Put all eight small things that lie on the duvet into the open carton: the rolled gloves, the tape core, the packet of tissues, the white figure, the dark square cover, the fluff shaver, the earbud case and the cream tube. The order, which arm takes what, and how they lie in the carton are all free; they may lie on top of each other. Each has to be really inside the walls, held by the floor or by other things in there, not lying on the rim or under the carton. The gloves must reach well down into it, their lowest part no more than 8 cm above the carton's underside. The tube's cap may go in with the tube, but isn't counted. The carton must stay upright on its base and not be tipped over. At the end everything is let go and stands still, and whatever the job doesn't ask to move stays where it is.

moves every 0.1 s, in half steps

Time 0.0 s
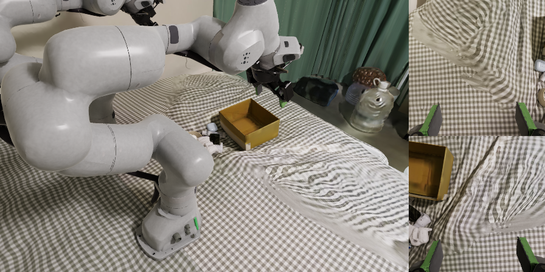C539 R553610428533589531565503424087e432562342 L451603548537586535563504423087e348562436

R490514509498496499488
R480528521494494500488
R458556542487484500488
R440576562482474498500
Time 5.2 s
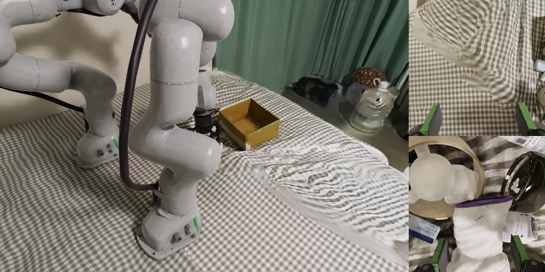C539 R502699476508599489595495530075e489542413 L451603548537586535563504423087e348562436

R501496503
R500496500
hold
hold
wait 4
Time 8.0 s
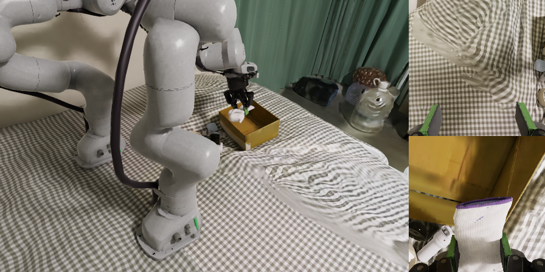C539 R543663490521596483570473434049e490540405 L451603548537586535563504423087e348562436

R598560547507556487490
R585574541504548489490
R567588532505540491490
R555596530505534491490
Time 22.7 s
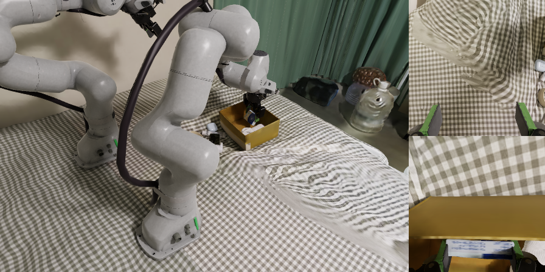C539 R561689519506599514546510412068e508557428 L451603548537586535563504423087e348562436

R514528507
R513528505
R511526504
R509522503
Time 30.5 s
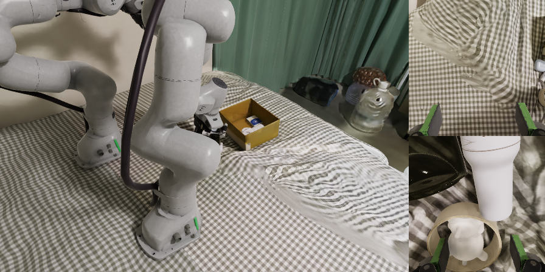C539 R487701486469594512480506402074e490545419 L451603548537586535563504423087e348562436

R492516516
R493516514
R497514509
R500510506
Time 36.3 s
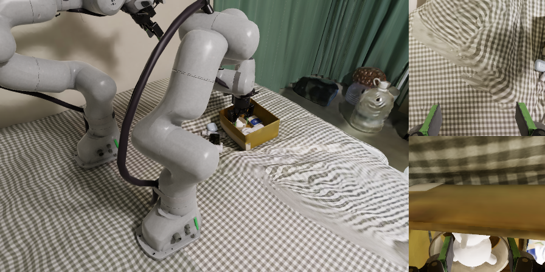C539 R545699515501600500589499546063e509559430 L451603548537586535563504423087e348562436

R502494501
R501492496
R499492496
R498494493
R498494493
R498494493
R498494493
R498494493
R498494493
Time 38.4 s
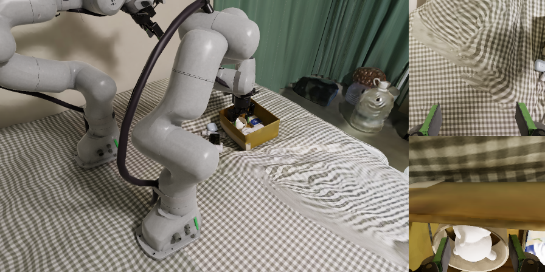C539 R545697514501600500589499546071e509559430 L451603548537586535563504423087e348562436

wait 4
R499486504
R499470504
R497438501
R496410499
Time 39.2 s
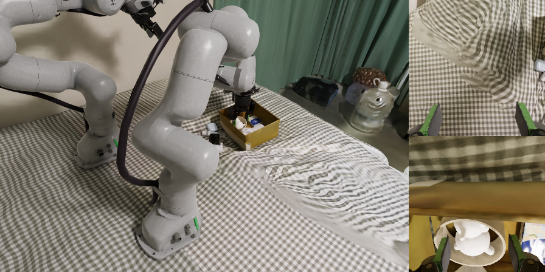C539 R545694515501600500589499546071e507557428 L451603548537586535563504423087e348562436

R479380486503506499500
R464362475504514499500
R429378448508528496500
R403402421510540495500
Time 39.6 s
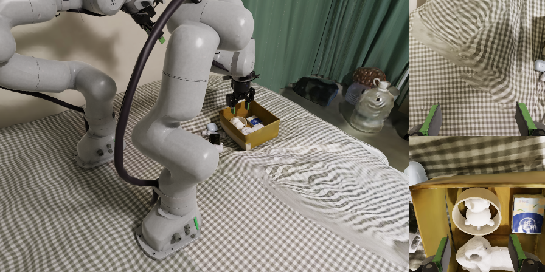C539 R541675513502600501591498540071e501548419 L451603548537586535563504423087e348562436

R377450397513552494500
R363486388515560493500
R366526391520562492500
R373552396522560493500
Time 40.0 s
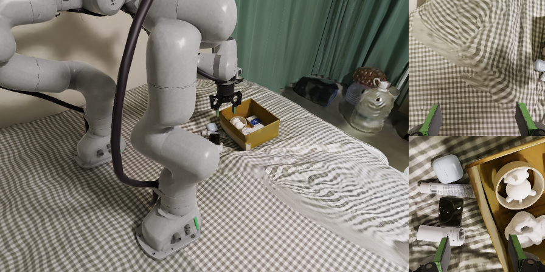C539 R523673499506600505599493513071e489540406 L451603548537586535563504423087e348562436

R405572420521552495500
R436582441517542493500
R466572469515530495500
R484560492511520498500
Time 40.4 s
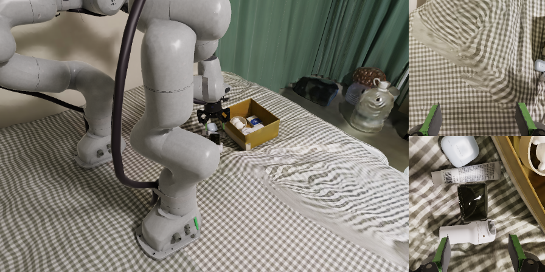C539 R512684488511599510599490493071e486538403 L451603548537586535563504423087e348562436

R492542510508512501500
R498528516506508500500
R502518520506504500500
R501512522506504500500
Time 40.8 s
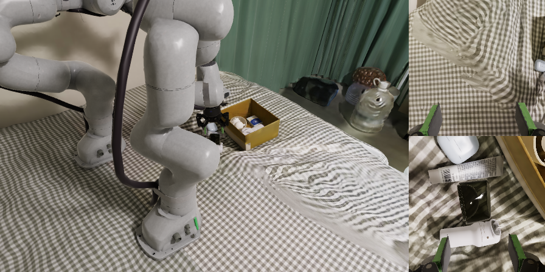C539 R512687487511599510599490490071e487539405 L451603548537586535563504423087e348562436

R501510522506502500500
R499510521506502500500
R498510518
R497508514
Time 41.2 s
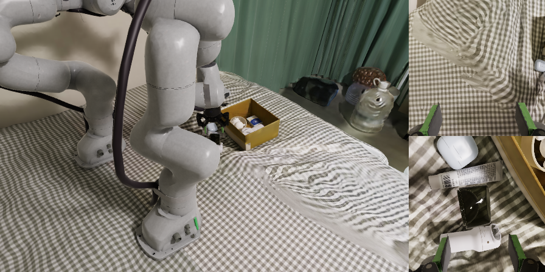C539 R512688488511599512599490489071e488540406 L451603548537586535563504423087e348562436

R497506509
R501502504
hold
R501496498
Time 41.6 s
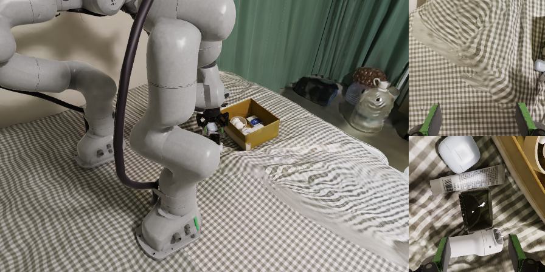C539 R512689490511599513599491488071e489540408 L451603548537586535563504423087e348562436

R501496498
R499496497
R499496497
R499496497
R499496497
R501496498
R501496498
R499514502
R498530506499500502500
R499552508
R500572511498500506500
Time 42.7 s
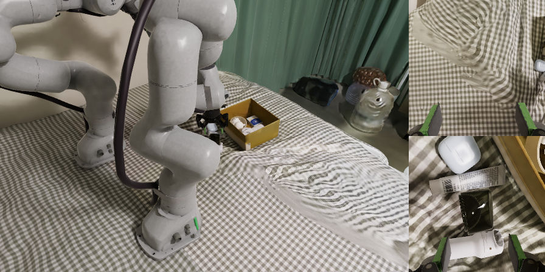C539 R512691490511599513599490489071e490541410 L451603548537586535563504423087e348562436

R502576513498500506500
R503572516498500506500
R504564518
R505558517
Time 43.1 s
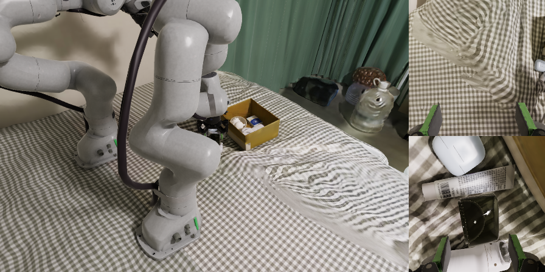C539 R512700490509599513599492489071e494545417 L451603548537586535563504423087e348562436

R505552515
R504550512
R503538510
R503528510
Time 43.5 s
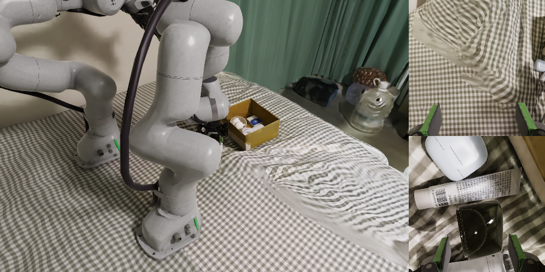C539 R512705491509599513599493489071e495548422 L451603548537586535563504423087e348562436

R504518508
R504512506
R503510503
R503510503
R501510503
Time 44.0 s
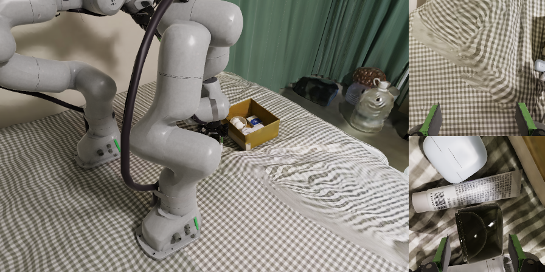C539 R512705492509599512599493489071e496549423 L451603548537586535563504423087e348562436

R501510503
R501508503
R499504502
hold
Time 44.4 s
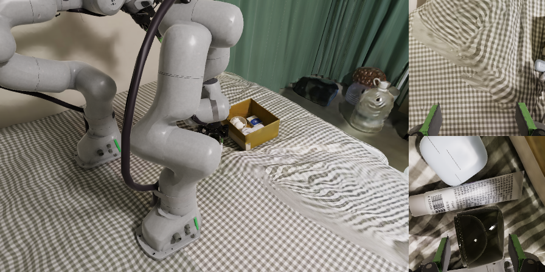C539 R512707492509599512599493489071e496550425 L451603548537586535563504423087e348562436

hold
hold
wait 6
R501496498500500500460
R501496498500500500460
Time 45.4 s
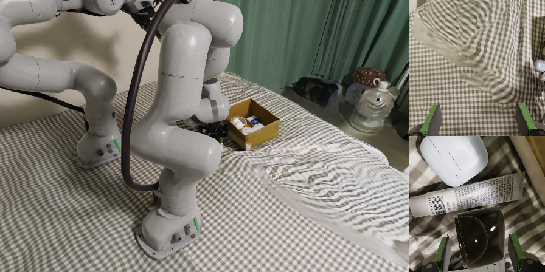C539 R512707492508599512599493489062e496550425 L451603548537586535563504423087e348562436

R501496498500500500460
R501496498500500500460
R501496498500500500460
R501496498500500500460
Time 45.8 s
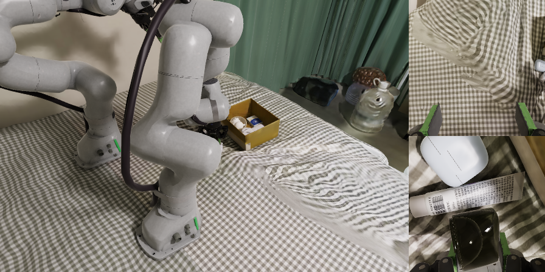C539 R512707492509599512599493489046e496550425 L451603548537586535563504423087e348562436

R498482495500500500460
R494470494
R491440488
R487414483
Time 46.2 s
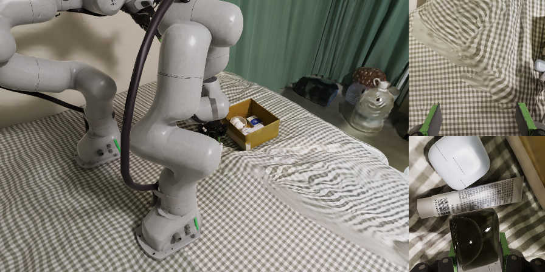C539 R511704494508599514599493489046e495548422 L451603548537586535563504423087e348562436

R488376474
R490346467
R515336469496508499490
R540340472494518498490
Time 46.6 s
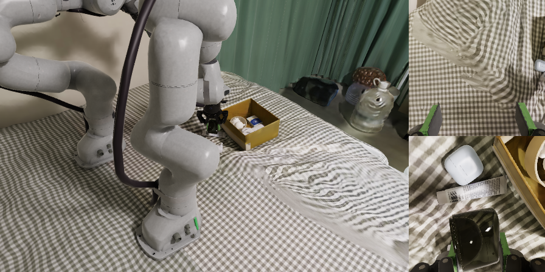C539 R512684494509599513599493486046e489540407 L451603548537586535563504423087e348562436

R584374485492538499490
R614406500489556500490
R641444520489576502490
R655472536489588502490
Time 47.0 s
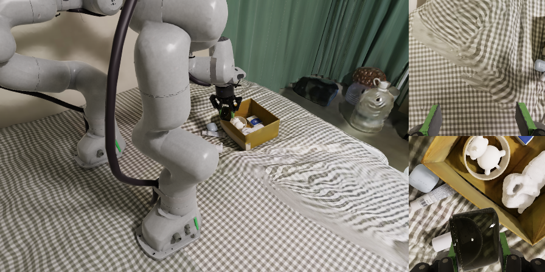C539 R529667492515599506590489458046e485537398 L451603548537586535563504423087e348562436

R654498544487586500490
R646520549488580498490
R623544550490566499490
R603556545492554499490
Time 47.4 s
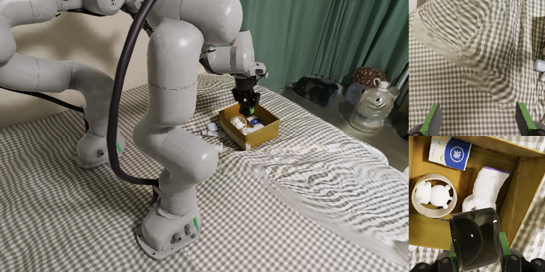C539 R551665496519598496565485426046e494541406 L451603548537586535563504423087e348562436

R582570537492544499490
R570578531492540497490
R555586524492532497490
R544594520492526497490
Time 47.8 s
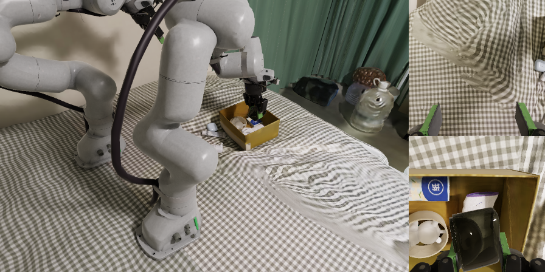C539 R561674499520598491548482414046e502547415 L451603548537586535563504423087e348562436

R531592520494514500490
R522586521496506501490
R518576521
R514566520
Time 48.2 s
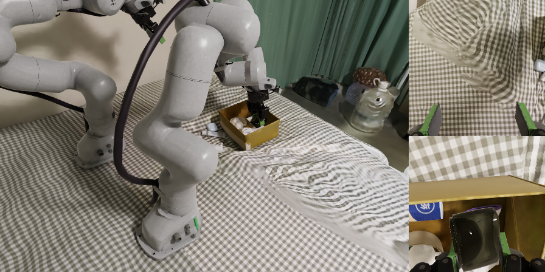C539 R565684499519597488544480412046e507552421 L451603548537586535563504423087e348562436

R510548519
R505534517
R503524516
R502518513
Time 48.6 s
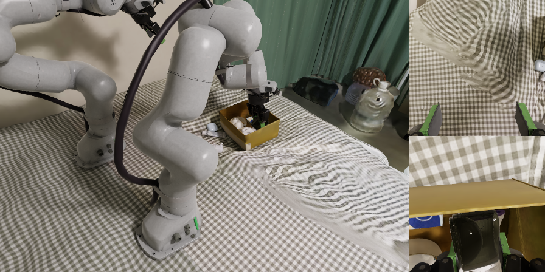C539 R566687500519597488544480412046e508554423 L451603548537586535563504423087e348562436

R502518513
R500520511
R500520511
R501516509
R502510507
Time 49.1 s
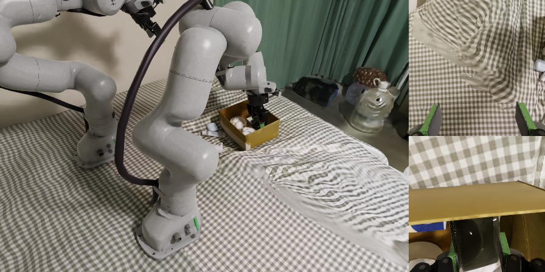C539 R566689501519597488544480413046e509555425 L451603548537586535563504423087e348562436

R501504503
hold
R499496497
R499496497
R499496497
R499496497
R499496497
R499496497
R499496497
R499496497
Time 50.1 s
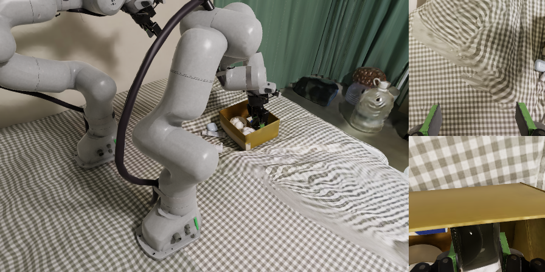C539 R566690501519597487544480413046e509556425 L451603548537586535563504423087e348562436

R499496497500502500516
R499496497500502500516
R499496497500500500516
R499496497500500500512
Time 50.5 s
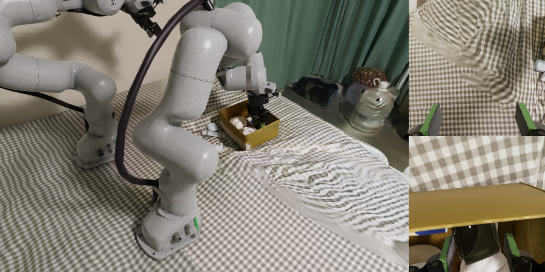C539 R566690501519597487544480412062e509556425 L451603548537586535563504423087e348562436

R499496497
R499496497
R499496497
R499496497
R497498497
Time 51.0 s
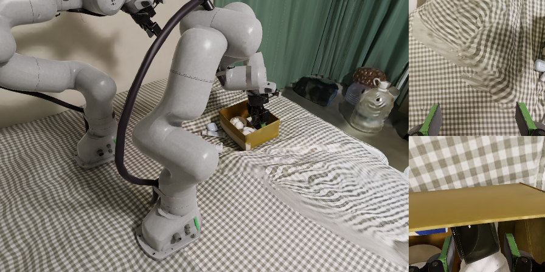C539 R566690502519597488544480412062e509556425 L451603548537586535563504423087e348562436

R498498495
R498500495
R498500495
R498500495
R497500497
hold
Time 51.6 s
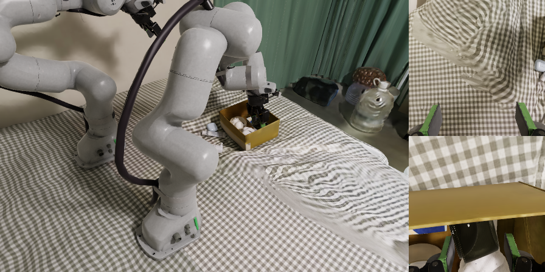C539 R566689501519597487544480412062e509555425 L451603548537586535563504423087e348562436

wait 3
R497484503
R494470504
R485438507
R474412508499502502500
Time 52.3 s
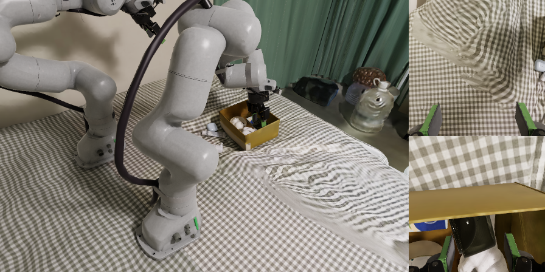C539 R566685502520597488544480412062e507553423 L451603548537586535563504423087e348562436

R442392503499510502500
R414382497501518504500
R376406480502528505500
R348434461502534505500
